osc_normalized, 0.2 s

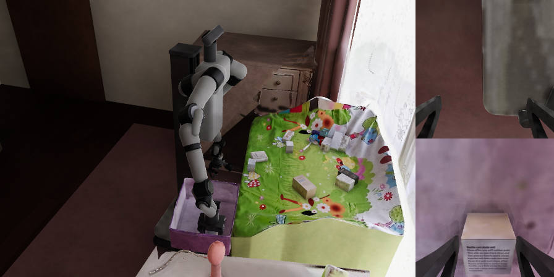R 265 -572 -74, 1 0 -100, 98 19 1, 57. L -22 226 -436, -12 4 -99, -2 -100 -4, 89. Base. Camera 669 -1620 1175, -31 77 -56, 93 37 0

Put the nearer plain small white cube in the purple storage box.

[0.004, 0.001, -0.001, 0.000, 0.000, 0.000, -0.29, 0.000, 0.000, 0.000, 0.000, 0.000, 0.000, -0.98, 0.000, 0.000, 0.000]
